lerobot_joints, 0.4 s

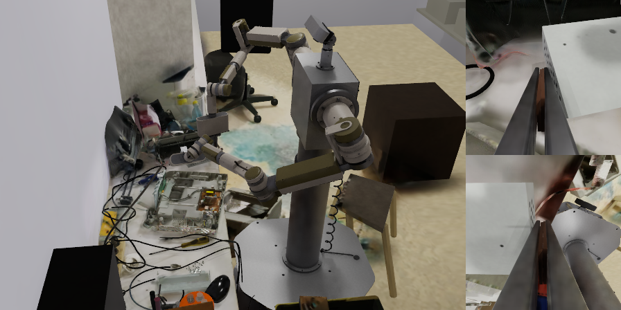R joints -21 37 -114 -104 -74 -50, 389 -308 52, -3 13 -99, -93 -36 -2, 0. L joints 27 104 -46 -91 30 34, 537 -232 44, 15 -75 -64, -98 -19 -1, 0. Camera 502 1559 1296, -9 -82 -56, -99 11 0
{"right_j1.pos": -21.3, "right_j2.pos": 36.5, "right_j3.pos": -113.8, "right_j4.pos": -103.7, "right_j5.pos": -73.7, "right_j6.pos": -50.3, "right_grip.pos": 0, "left_j1.pos": 27.3, "left_j2.pos": 104.0, "left_j3.pos": -45.5, "left_j4.pos": -91.1, "left_j5.pos": 30.3, "left_j6.pos": 33.5, "left_grip.pos": 0}

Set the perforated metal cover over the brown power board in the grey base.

{"right_j1.pos": -16.5, "right_j2.pos": 38.2, "right_j3.pos": -115.3, "right_j4.pos": -100.3, "right_j5.pos": -76.8, "right_j6.pos": -51.3, "right_grip.pos": 0, "left_j1.pos": 24.6, "left_j2.pos": 97.5, "left_j3.pos": -57.6, "left_j4.pos": -83.0, "left_j5.pos": 32.9, "left_j6.pos": 21.5, "left_grip.pos": 0}
